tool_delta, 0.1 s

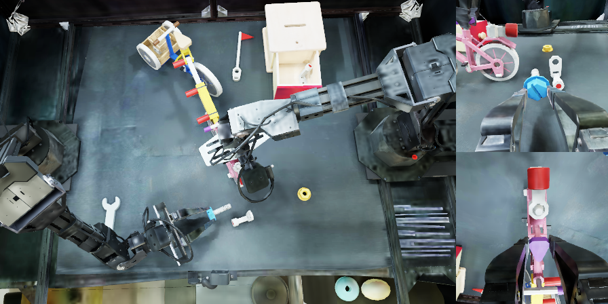R 1 790 254, -4 100 6, -90 -1 -43, 23. L -59 870 114, 90 6 42, 42 7 -90, 24. Camera 914, -1 95 30, 100 1 0

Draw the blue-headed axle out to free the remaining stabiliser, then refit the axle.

R500500500500500500477 L500462508501500500476
